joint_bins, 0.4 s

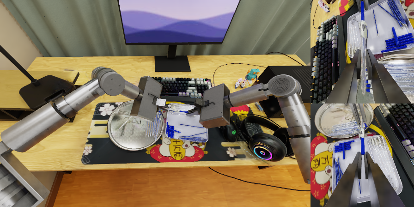R joints 142 -92 -95 -56 39 90 -60, 591 -71 76, 19 62 -77, 95 -30 -1, 4. L joints -134 -90 142 -67 -57 61 69, 618 28 70, 14 -65 -74, -90 22 -37, 8. Camera 287 71 567, 58 0 -81, 1 -100 0

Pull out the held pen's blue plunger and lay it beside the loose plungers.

124 135 131 116 132 138 128 0 128 128 128 128 128 128 128 0
